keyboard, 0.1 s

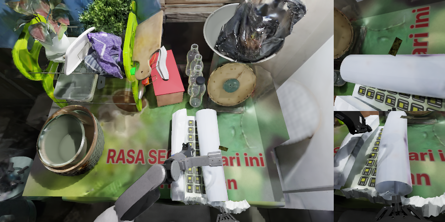R 193 813 -16, -11 50 86, 99 6 9, 0. L 92 791 210, 41 78 47, 18 43 -88, 0. Camera 892, -2 89 45, 100 2 0

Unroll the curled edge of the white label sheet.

R> a1 f1 w2 L> d1 f4 w1
